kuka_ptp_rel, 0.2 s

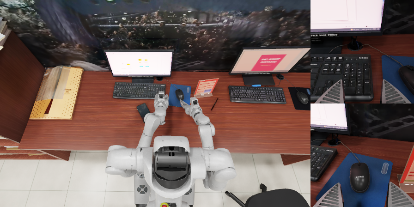R joints -69 -6 -4 -143 -1 -68 9, 521 -160 111, 80 18 -57, 22 -98 0, 78. L joints 55 -5 26 -126 -22 67 42, 560 28 112, 79 -4 -61, -4 -100 0, 62. Camera -140 40 1302, 47 3 -88, 2 -100 -2

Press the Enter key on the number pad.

R: GRIP(80.5)
L: PTP_REL {A1 3.80, A2 0.80, A3 0.85, A4 -7.35, A5 -0.01, A6 2.46, A7 1.50}
L: GRIP(90.2)
